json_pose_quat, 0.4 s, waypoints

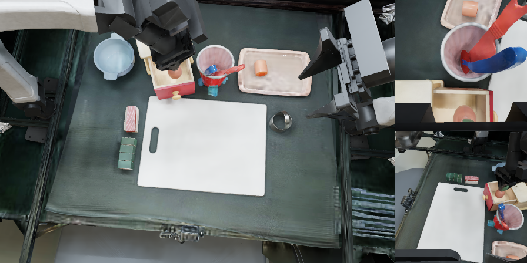R -39 -196 324, -11 74 -66, 99 13 -2, 73. L 108 77 137, 15 -46 -88, -96 -30 -1, 27. Camera -217 -2 763, 23 0 -97, 5 -100 1
{"right": {"position": [-0.039, -0.196, 0.324], "rotation": [0.314, -0.604, -0.684, -0.263], "gripper": 0.073}, "left": {"position": [0.108, 0.077, 0.137], "rotation": [0.144, 0.779, -0.576, 0.200], "gripper": 0.027}}

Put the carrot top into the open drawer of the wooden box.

{"right": {"rotation": [0.315, -0.604, -0.683, -0.263]}, "left": {"position": [0.107, 0.087, 0.083], "rotation": [0.138, 0.781, -0.578, 0.192], "gripper": 0.022}}
